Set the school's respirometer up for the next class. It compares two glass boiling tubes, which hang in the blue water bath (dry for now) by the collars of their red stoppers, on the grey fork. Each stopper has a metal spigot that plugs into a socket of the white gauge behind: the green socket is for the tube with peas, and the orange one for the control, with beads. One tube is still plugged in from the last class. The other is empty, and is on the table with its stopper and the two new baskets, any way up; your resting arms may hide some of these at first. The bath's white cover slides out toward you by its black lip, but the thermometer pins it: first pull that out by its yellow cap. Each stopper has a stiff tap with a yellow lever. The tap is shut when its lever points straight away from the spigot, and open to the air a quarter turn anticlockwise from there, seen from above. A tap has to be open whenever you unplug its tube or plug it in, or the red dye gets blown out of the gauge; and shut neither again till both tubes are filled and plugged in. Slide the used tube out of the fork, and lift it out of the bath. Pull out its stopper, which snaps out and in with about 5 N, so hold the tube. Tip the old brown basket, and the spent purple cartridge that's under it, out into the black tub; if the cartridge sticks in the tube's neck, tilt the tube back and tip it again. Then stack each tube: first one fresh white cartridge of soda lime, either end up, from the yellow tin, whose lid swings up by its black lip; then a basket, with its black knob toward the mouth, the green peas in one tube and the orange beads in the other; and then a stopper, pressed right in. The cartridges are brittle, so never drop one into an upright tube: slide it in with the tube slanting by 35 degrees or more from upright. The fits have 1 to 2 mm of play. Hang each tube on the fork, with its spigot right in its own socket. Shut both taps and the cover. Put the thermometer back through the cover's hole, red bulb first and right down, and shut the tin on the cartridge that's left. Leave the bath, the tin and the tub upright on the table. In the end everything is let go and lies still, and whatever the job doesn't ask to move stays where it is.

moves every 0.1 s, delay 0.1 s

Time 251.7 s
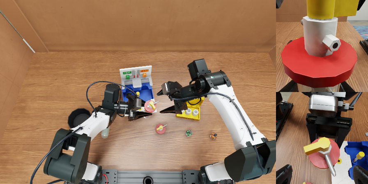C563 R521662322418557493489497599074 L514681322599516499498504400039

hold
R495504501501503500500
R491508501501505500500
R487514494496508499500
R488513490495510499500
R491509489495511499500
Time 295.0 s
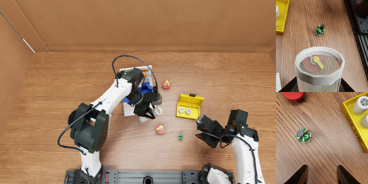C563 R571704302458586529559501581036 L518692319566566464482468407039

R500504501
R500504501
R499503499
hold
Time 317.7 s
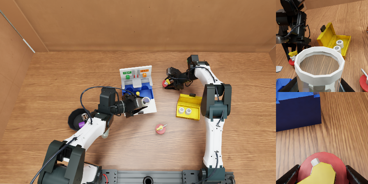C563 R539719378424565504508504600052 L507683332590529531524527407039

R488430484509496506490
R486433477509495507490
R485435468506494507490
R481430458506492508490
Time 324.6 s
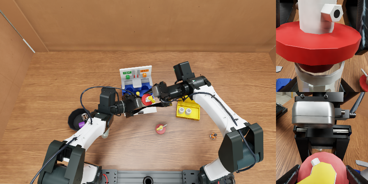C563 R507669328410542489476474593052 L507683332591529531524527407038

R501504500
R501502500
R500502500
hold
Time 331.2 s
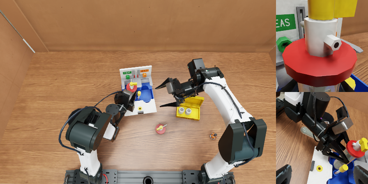C563 R520667331410543489476474594075 L491697356545507589589501455039

L493514504499497500490
L492511503499497500490
L491513503498497500490
L490515503497496501490
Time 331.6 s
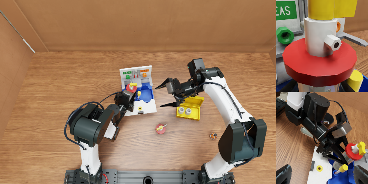C563 R520667331410543489476474594075 L490700357544508590590501456039

L491513502497497500490
L491510501498497500490
L491509501498497500490
L493508500498497500490
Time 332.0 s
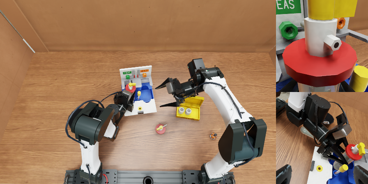C563 R520667331410543489476474594075 L489702358543508590590501457039

L494508500498498500490
L494508499498498500490
L494508499498498500490
L495507499
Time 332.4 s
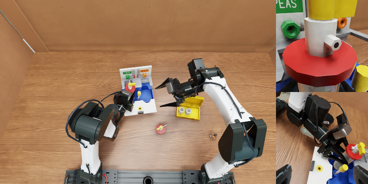C563 R520667331410543489476474594075 L488702358542509590591501458039

L496505499
L497503499
L498502498
L499502498
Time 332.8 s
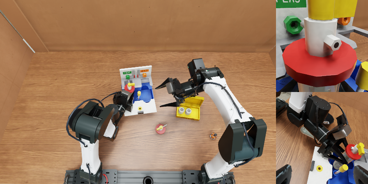C563 R520667331410543489476474594075 L487703358541510591591500459039

L499501498
L499501498
L499501498
hold
hold
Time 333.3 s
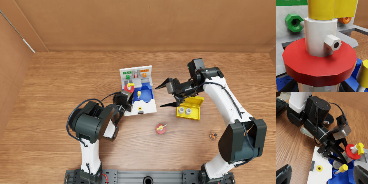C563 R520667331410543489476474594075 L487704358541510591591500459039

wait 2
L501498500
L500498502
L500499505
L499500508
L500500510502500500490
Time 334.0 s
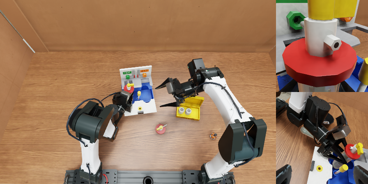C563 R520667331410543489476474594075 L486705358540511591592500460039

L501497513
L502496512
L501496511
L501496509
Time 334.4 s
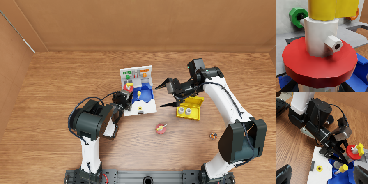C563 R520667331410543489476474594075 L486705360540511591592500460039

L501496508
L501496508
L501497508
L501496508
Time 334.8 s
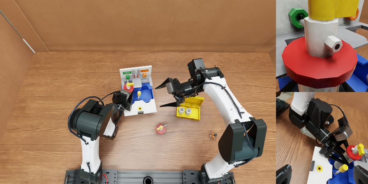C563 R520667331410543489476474594075 L486705360540510591591500460039

L501497505
L501498502
hold
hold
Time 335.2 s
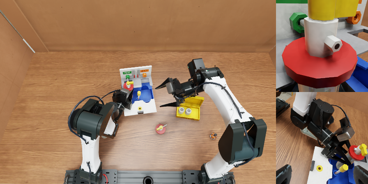C563 R520667331410543489476474594075 L486705362540509591592500460039

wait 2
L500501502
L500501504
L500501507501500500490
L499502508
L499501509
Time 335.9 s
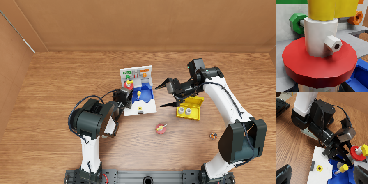C563 R520667331410543489476474594075 L486705363540509591592500460039

L499501507
L500501507501501500490
L500501505
L500501503
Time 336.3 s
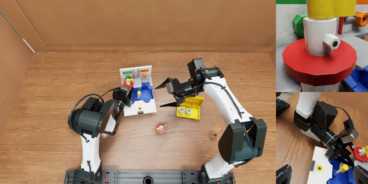C563 R520667331410543489476474594075 L486705366539508592592500460039

hold
hold
hold
hold
hold
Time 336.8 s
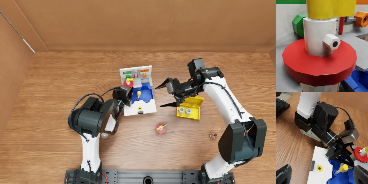C563 R520667331410543489476474594075 L486705366540507591592500460039

hold
hold
L500501500500500500520
L500501500500499500520
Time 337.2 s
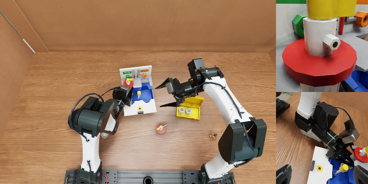C563 R520667331410543489476474594075 L486705366540507591591501460041

L500503499499500500512
L500507498
L500507497
L500506498
L498504490497500501500
L495502483496500501500
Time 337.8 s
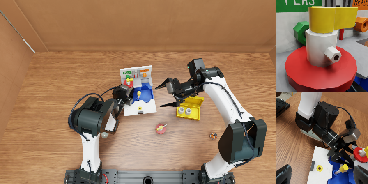C563 R520667331410543489476474594075 L486703367540505591592501460057

L491496473495500501500
L488483470497500501500
L487477467498500501500
L488477466498500502500
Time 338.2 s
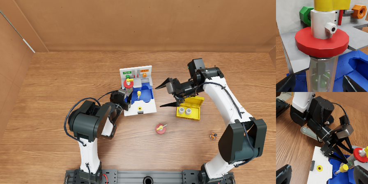C563 R520667331410543489476474594075 L482705359539514591592500461057

L487482470494499503500
L485484477491497503500
L485483484489496503500
L487483488487495504500
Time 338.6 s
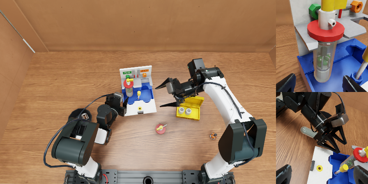C563 R520667331410543489476474594075 L477703349536529589593498463057

L488485490487495503500
L488480496489495503500
L487481498489494503500
L487483497489494503500
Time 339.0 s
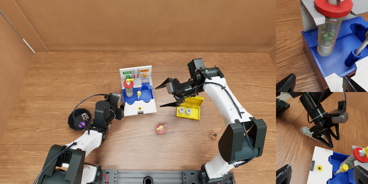C563 R520667331410543489476474594075 L473705342531553579594495466057

L488484498488493503500
L487486497487493503500
L488489498487493503500
L488492498488494504500
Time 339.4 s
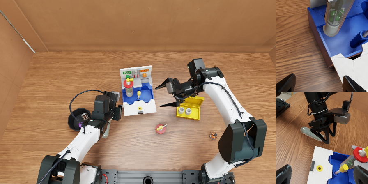C563 R520667331410543489476474594075 L469706337524572565596494472057

L487493497486494504500
L486495495483493505500
L485494495482493505500
L485493496483493505500
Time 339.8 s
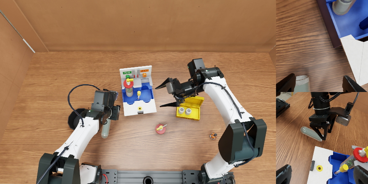C563 R520667331410543489476474594075 L465707332516587546597494477057

L485494496482493506500
L485496494482493506500
L485496494482493507500
L485497493482492507500
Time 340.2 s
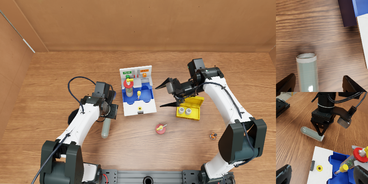C563 R520667331410543489476474594075 L461708327508597521598496483057

L486498494482493506500
L487499494482493505500
L490503496487494504500
L493505499493495503500
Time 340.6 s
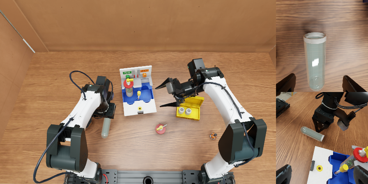C563 R520667331410543489476474594075 L457708322501600497599499488057

L495505498496496503500
L496504498497497503500
L496505498497497502500
L496504498498497502500
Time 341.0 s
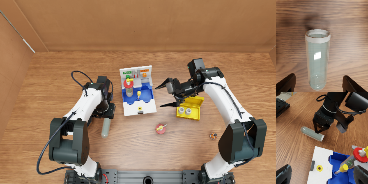C563 R520667331410543489476474594075 L456711321500600491600499490057

L497503501499498502500
L498503504501500502500
L498502504
L498500503
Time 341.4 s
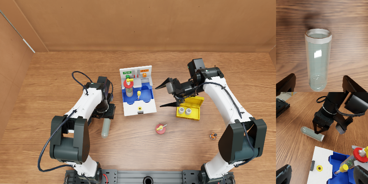C563 R520667331410543489476474594076 L456712321499599489600500491057

L498500503
L498499503
L498499503
L498499503
L499499502
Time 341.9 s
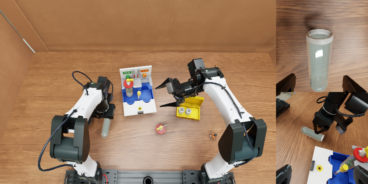C563 R520667331410543489476474594076 L456712321498599489600501490057

L500499502
hold
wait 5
L500507500
L500514499
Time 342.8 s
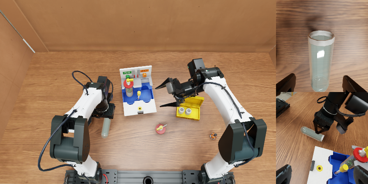C563 R520667331410543489476474594076 L455712322498600490600501491057

L500522495
L499528487496500500500
L499528483495501500500
L499522484495501500500
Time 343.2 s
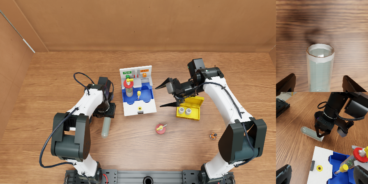C563 R520667331410543489476474594076 L456716325498600495600501491057

L499518485495501500500
L499517486495501500500
L499517486495500500500
L499517486496500500500
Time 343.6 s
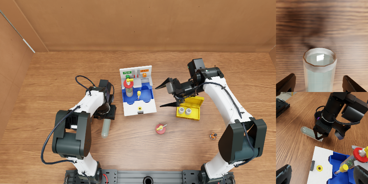C563 R520667331410543489476474594076 L456722324498600494600501491057

L499516486496500500500
L499513485495501500500
L499513485495501500500
L499513486496501500500
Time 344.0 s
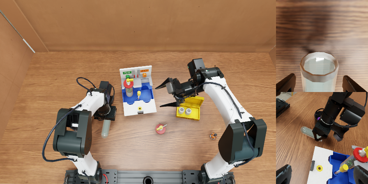C563 R520667331410543489476474594076 L456724324498600494600501491057

L499511485496501500500
L499509485495500500500
L499507486496500500500
L499507487496501500500
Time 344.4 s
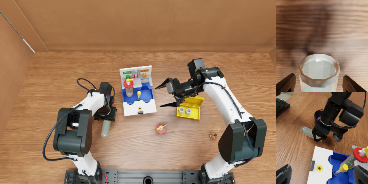C563 R520667331410543489476474594076 L456726324498600493600501491057

L499507487496501500500
L499506487496501500500
L500505490497500500500
L500503494
L500501497
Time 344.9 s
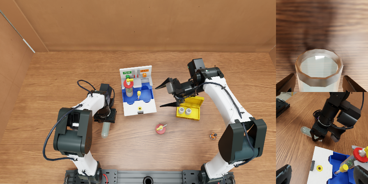C563 R520667331410543489476474594076 L455727321498600491600501491057

hold
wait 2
R507507498498504497500 L500500499500500500492
R514513497497508493500 L500500499500500500492
R524521497494514489495 L500500499500500500484
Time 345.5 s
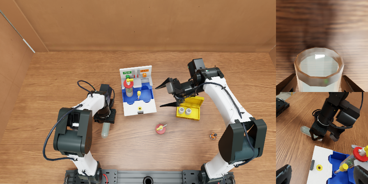C563 R521668331411544491478475594076 L455727321498600490600501491051

R530524498491518486495 L500500500500500500484
R531527500490520486494 L500500500500500500484
R531529501489521486500 L500500500500500500490
R531530500488521486495 L501490505502500499492
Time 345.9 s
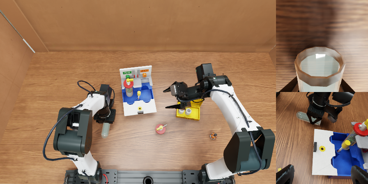C563 R530674332416554503492481598069 L455727321498599490600501491038

R531529499488521486500 L501481511505500499492
R531528500489521486495 L505472512506501498490
R532529500490521486500 L509462513506502497490
R534530500490522485494 L516453515509506494490
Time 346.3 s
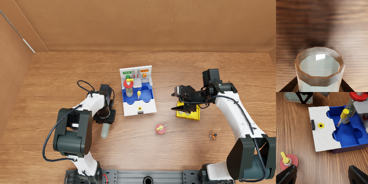C563 R539682332426565514510491599062 L455725319497599488600501491038

R535532500490522485495 L522450515511509491490
R536532500489523484494 L531453512513515487490
R537532500489524484500 L536456511513519484490
R537535500489523484495 L538461509513521483490
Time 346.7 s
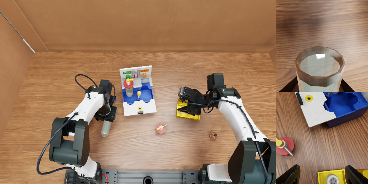C563 R548690332438575521528497596055 L459715320502600492599497484038

R536537499488522485500 L538464509513521483490
R531536498489520486495 L538467508513521482490
R526536498490518487500 L538469508513521482490
R517533501492513491500 L539473503512522481490
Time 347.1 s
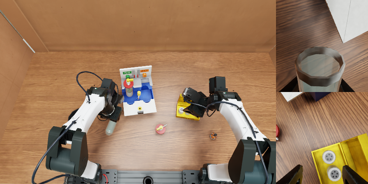C563 R559699333456586526549499587048 L469708320517598498591483463038

R509529505494509494500 L541476499511523481490
R504523502495505496500 L541477499511523481490
R502519497495503498500 L539478498511523481490
R500515494496502498500 L539482498510523481490
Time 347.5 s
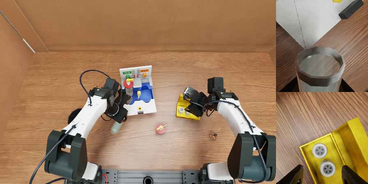C563 R563704336463589527557499582047 L480704319532595499578473443038

R499513494496501499500 L540484498509523480490
R499513493496500499500 L540481499509523481490
R499512494497500499500 L537480501509520482490
R499512494497499499500 L532480504509517484490
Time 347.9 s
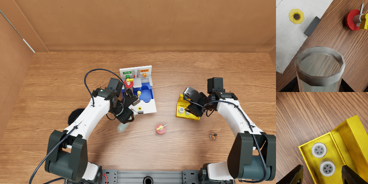C563 R563705336464589527559499581047 L489701319546589497560467427038

R499510495497499499500 L529480504508515485490
R499506497 L527481503507513486490
R500503498 L525481504507512487490
L523481505507511488490
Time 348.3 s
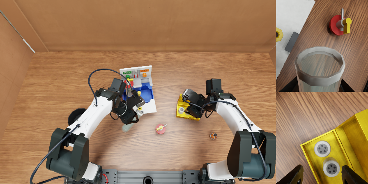C563 R563707335465590524558501581047 L495700318553584494548464420038

L521481505507510489490
L519482506507508490490
L519483506507509490490
L519484505506510489490
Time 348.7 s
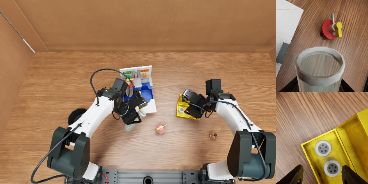C563 R563708334465590524558501581047 L499699317558581492538464415038

L518485505506509490490
L516484506506507491490
L513484507506506492490
L512485507505504493490
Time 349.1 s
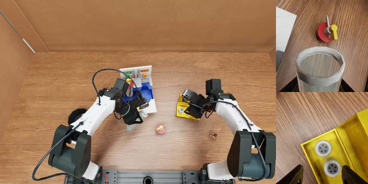C563 R563708334465590524558501581047 L501699317561579490532464412038

L511485507504503493490
L511485507504503494490
L509487505503503495490
L506492503502502497490
